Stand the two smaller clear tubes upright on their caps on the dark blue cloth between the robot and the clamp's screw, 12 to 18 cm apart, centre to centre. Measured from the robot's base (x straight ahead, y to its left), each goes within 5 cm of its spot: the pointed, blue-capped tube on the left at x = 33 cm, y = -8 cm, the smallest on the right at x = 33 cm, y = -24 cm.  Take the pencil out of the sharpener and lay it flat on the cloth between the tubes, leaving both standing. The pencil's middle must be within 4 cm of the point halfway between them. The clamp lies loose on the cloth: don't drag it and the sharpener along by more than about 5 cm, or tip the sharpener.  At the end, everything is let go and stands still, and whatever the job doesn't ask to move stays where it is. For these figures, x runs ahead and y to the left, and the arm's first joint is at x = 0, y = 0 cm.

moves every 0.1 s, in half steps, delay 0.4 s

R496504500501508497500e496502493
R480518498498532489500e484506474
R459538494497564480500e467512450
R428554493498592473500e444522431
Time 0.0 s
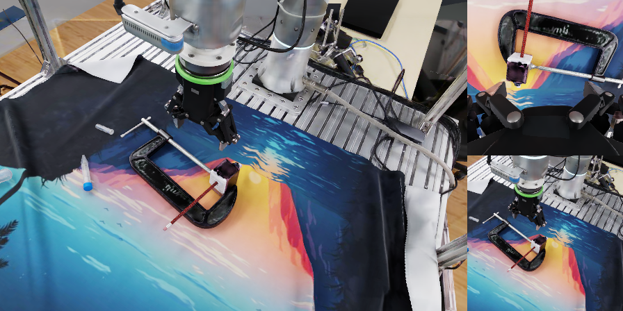C553 R497634356500600504588502452091e545481448

R398566490496612467500e418534423
R370574486497626460500e393548427
R343580488496632455500e372560440
R320580492495632454500e358572460
R309578506494628455500e358578486
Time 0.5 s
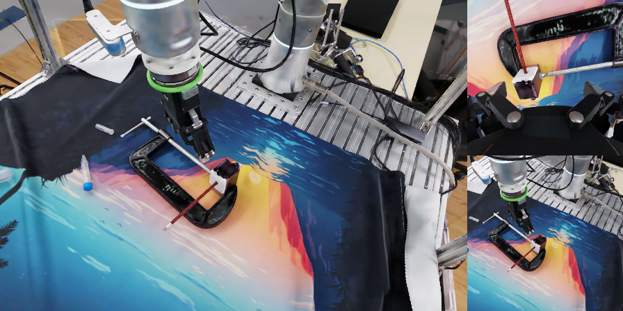C553 R491641354518598497550488414091e537485440

R309572520493614458500e369578507
R327562531492596463500e386574520
R358548532492572472500e412560525
R411530526494542483500e446540519
R460514511497516495500e475518508
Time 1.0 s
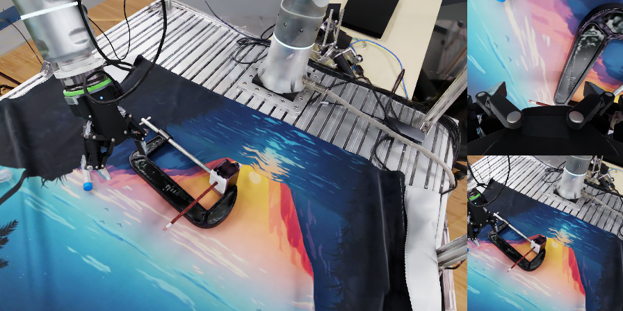C553 R454659350533585458435489425091e509499430

R488504500
R501498495
R502498496
R499500498
hold
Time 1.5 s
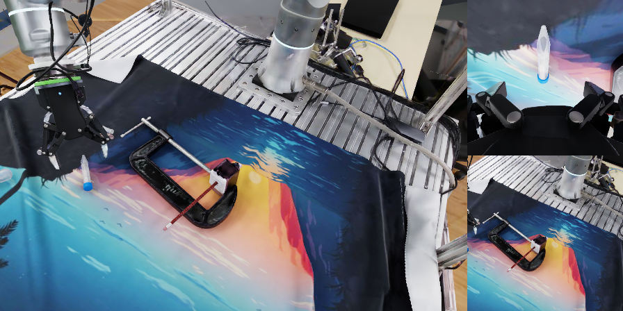C553 R430667355525577441408500461091e492509434

R499508498500500500472
R499516498500500500472
R502524499500502500460
R503524498499502498462
R503524498499500498474
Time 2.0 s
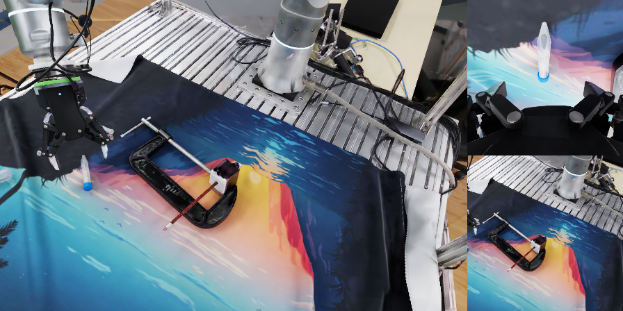C553 R431667355525577441408500461091e492510434

R502524499500500500486
R499516498
R501512497
R501506497500500500464
R501502497500500500464
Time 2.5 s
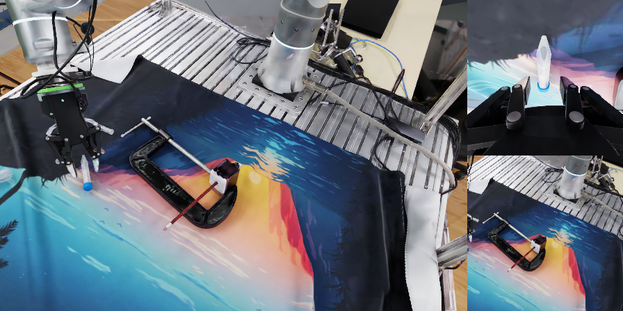C553 R431672355525577441408500462036e490512433

R501500497500500500466
R501500497500500500481
R501500497500500500485
R501500497500500500485
R501500497500500500485
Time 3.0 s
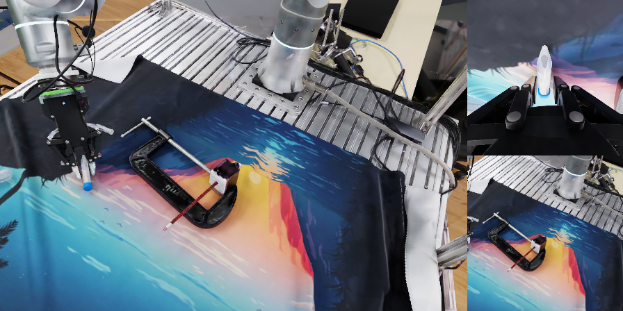C553 R430674355524577441408500462017e489513432

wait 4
R502494499
R502486499
R500476500498494504490
R500470500495488508490
R498478501497492507490
R498476504495488510490
R500474504493480516490
R500472504495482515490
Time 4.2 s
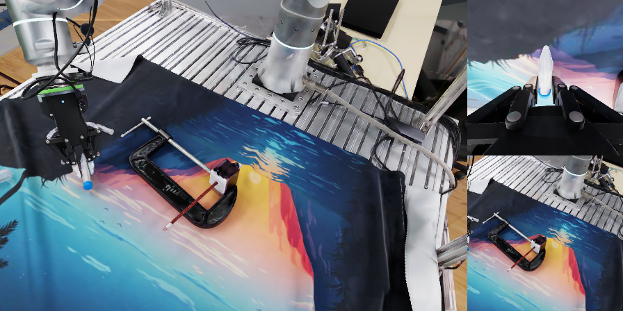C553 R431671354525577441409498459015e490512433

R499470503495482515490
R501468502493480516490
R499472503494482513490
R500472504494482513490
R499470503493478516490
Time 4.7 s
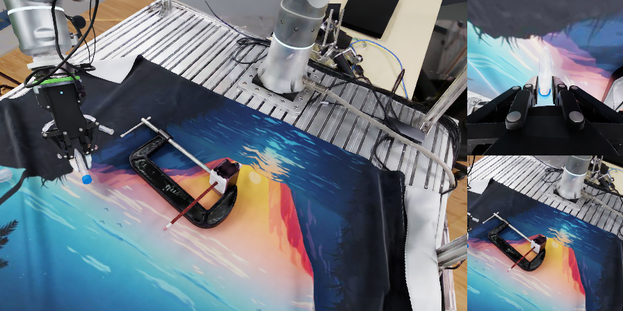C553 R430665354524577441417485447015e493508435

R499470503493482516490
R498470501493482516490
R501470502493480516490
R499472503494482513490
R500472504494482513490
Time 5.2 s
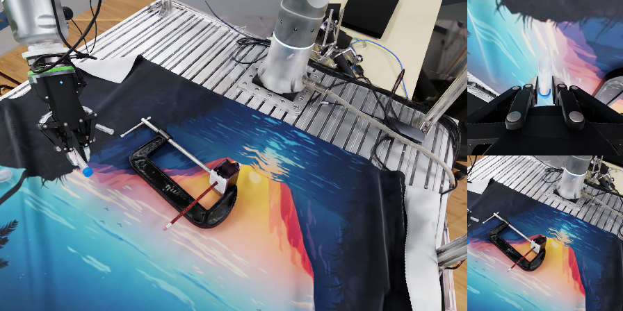C553 R431659354525577441431471433015e495505438

R498470504493480516490
R497470502493482516490
R499470503493480516490
R502468503493478516490
R499472503495482515490
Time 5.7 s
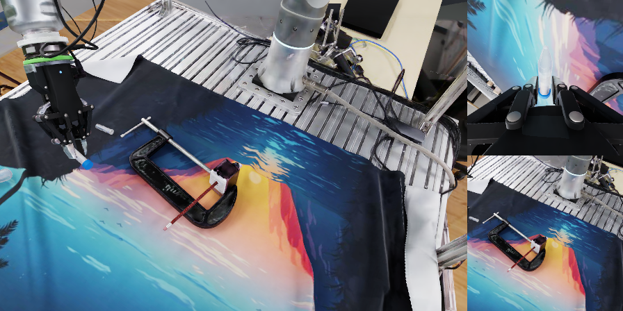C553 R431652354525577441449458425015e498502441

R497482502484456535490
R498492501476426557490
R499498503475424559490
R502500499474422561490
R504500500475422559490
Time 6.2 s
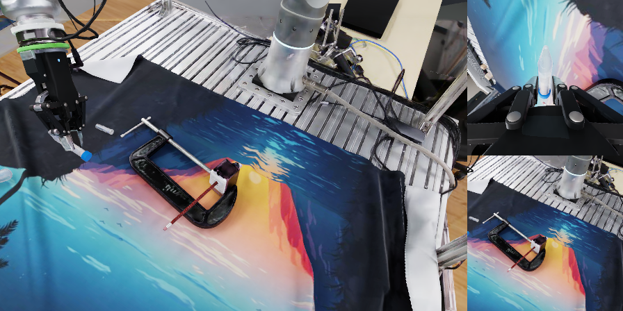C553 R431646354524577441477445419015e500500444

R504502500475422559490
R506500499475420559490
R506502499474422558490
R503500498473422559490
R503500501474422561490
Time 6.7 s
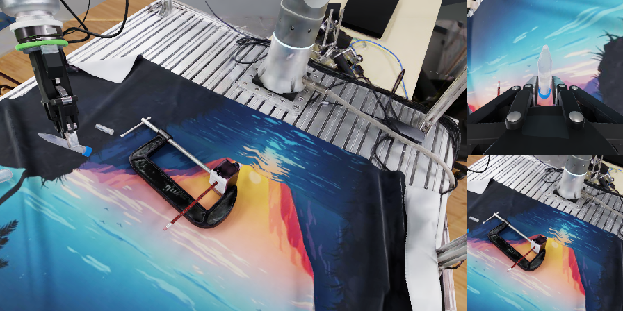C553 R430645355523577441568444453015e499500450

R503500501475422559490
R508500498475420559490
R507500496485458530490
R505500497497494502490
hold
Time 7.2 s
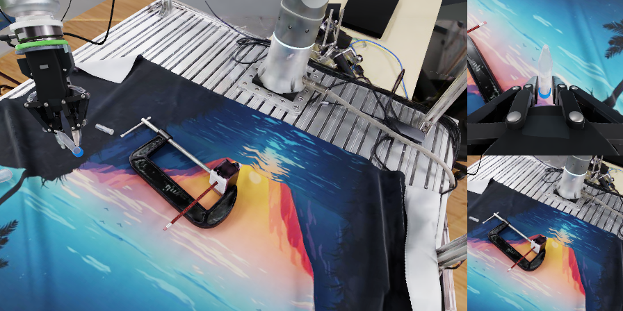C553 R430645355523577441595496532015e497501455

hold
R499500505
R500502504
hold
hold
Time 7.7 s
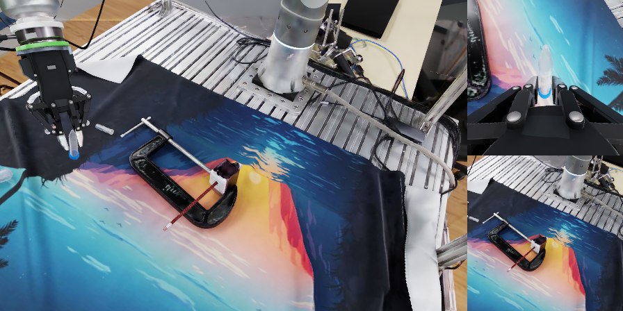C553 R431645355525576440582517555015e496502459

hold
R529510525502494499490e506494510
R608530584504478491490e519486535
R706542653505460478490e536474563
R777538701505452469490e552468578
R684520629503472477490e537478550
R689504619500474477490e540480543
R714486629494464475490e548476544
R683486613497476476490e541480536
R585494551500490488490e519492516
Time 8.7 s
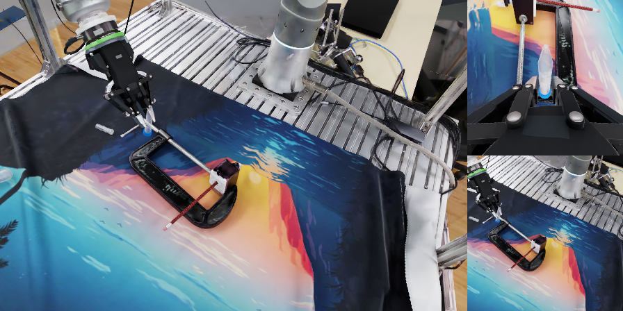C553 R469652383550573452564506576015e502498470

R521498511
hold
hold
hold
hold
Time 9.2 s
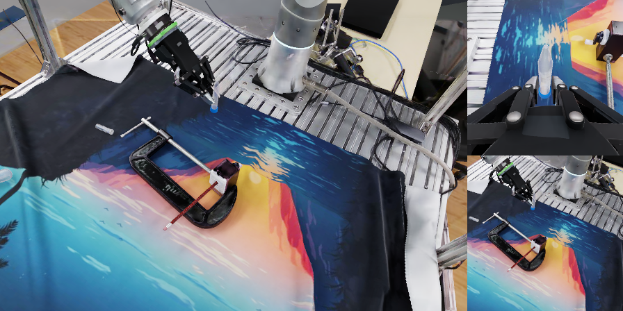C553 R504651405568563462549500587015e509494477

R500510500
R500522500
R503524501
R507526503500500496490
R504530502
R503526501
R502524499
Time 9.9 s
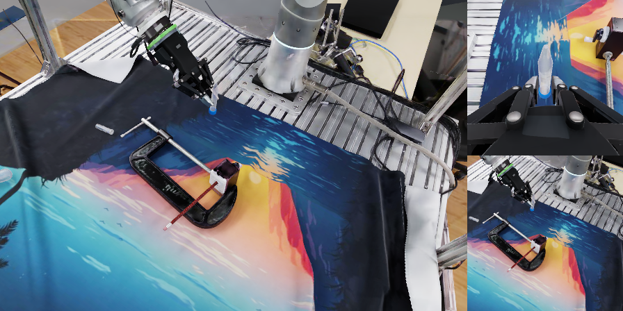C553 R503653405568563462549501587015e508495477

R501528502
R503524501
R503526501
R503530501
R505526501
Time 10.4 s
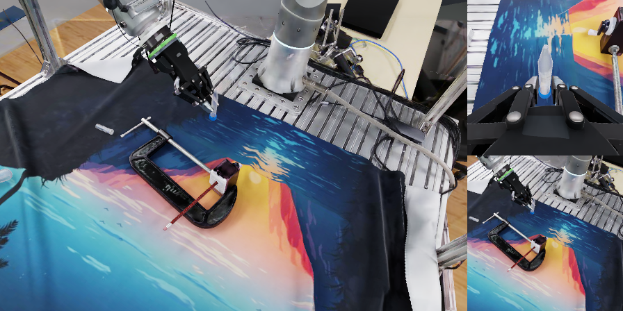C553 R504659405568562462549500587015e502499477

R505522501
R504520502
R504518502
R503514501
R503508501
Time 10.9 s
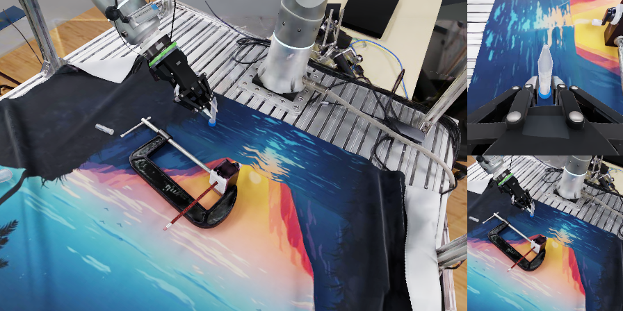C553 R504665405568562462549500587015e498502477

R503506501
R501504502500500500535
R501504502500500500535
R501504502500500500535
R501504502500500500525
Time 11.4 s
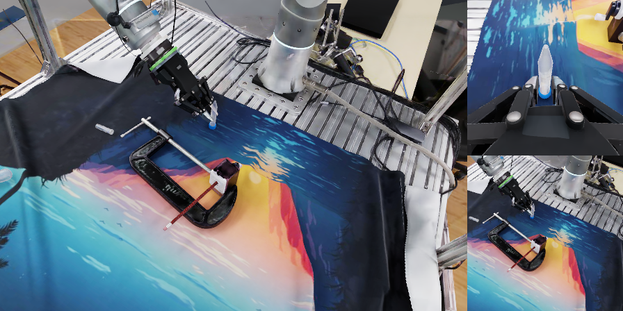C553 R504667405569562462549500587015e495504477

R503502501500500500512
hold
hold
hold
hold
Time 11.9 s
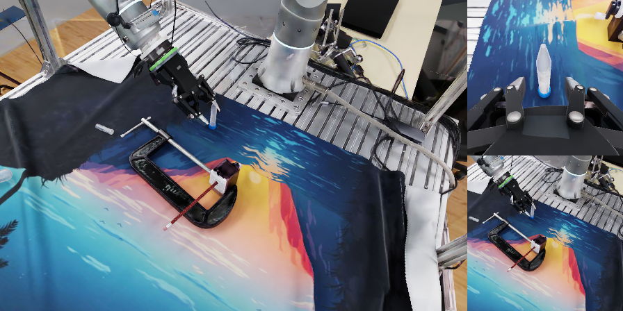C553 R504668405568562462549500587050e495504477

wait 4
R490496506
R483490510
R474484511503500505500
R468480513506502513500
R474480511506500513500
R486478511510500520500
R487476510513500525500
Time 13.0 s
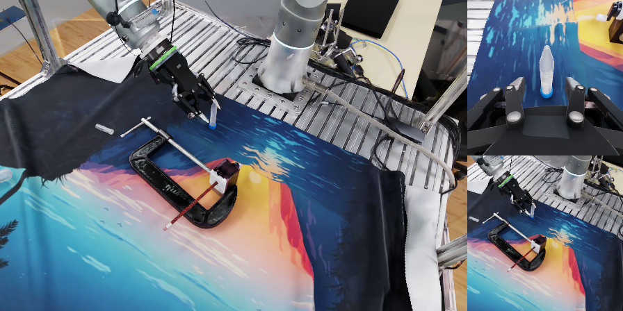C553 R503667406569562462548500588050e497503476

R500474507514496522500
R507486503507496512500
R507494500
hold
hold
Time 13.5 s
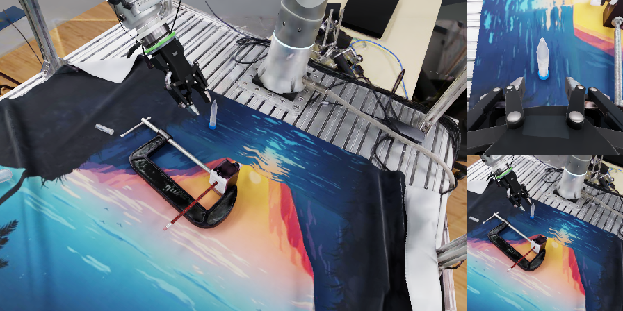C553 R497662409557575467550500587050e509494474

hold
R484500496e491504496
R441502484e469514484
R383506468499500505500e441528465
R327514458499498510500e422542445
R298522457504496514500e413554422
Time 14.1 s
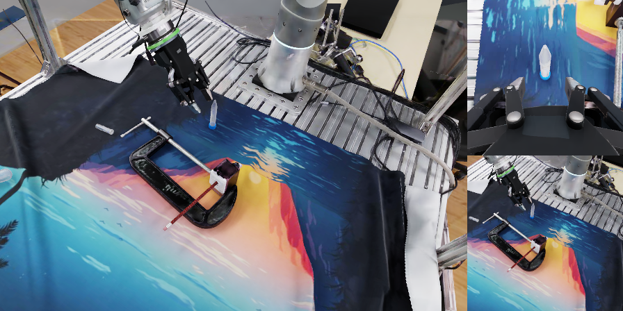C553 R497661409555578469549500587050e513492472

R282528457508494516500e413562403
R288528460509492518500e425566396
R308524465510492520500e440564398
R346516474511492519500e460552414
R400508481508494514500e477534444
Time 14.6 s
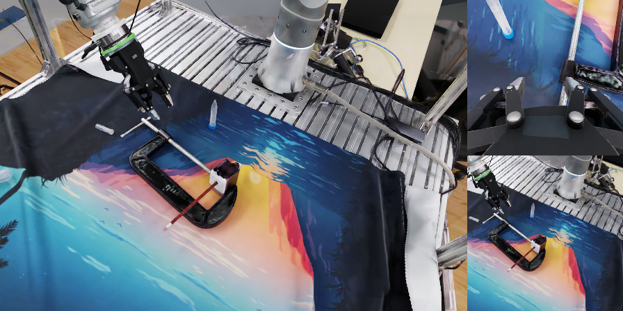C553 R467664401552580472545501589050e499499461

R453504491504498507500e489518474
R484502500
R496502505
R498502504
hold
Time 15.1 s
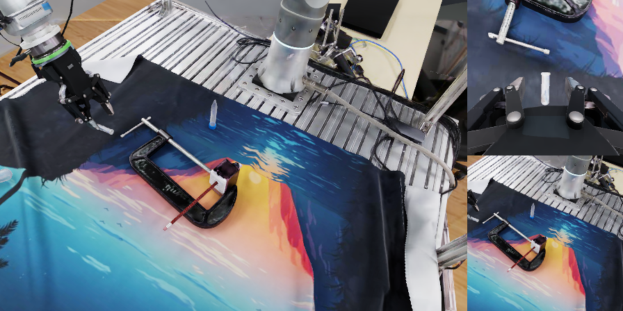C553 R433667393543588481539501592050e488511442

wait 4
R501510502500500500493
R503520501500502500493
R504526502499502498487
R507528503499502498493
R504526502500502500493
R504522502
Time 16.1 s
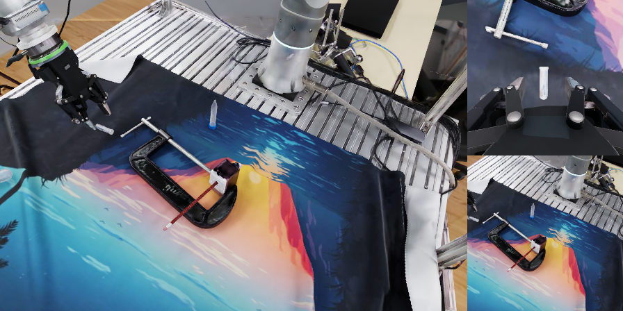C553 R431668394543589481539500592047e488512441

R504516500
R504512500
R503506498499500498464
R503504498499500498464
R501502497500500500465
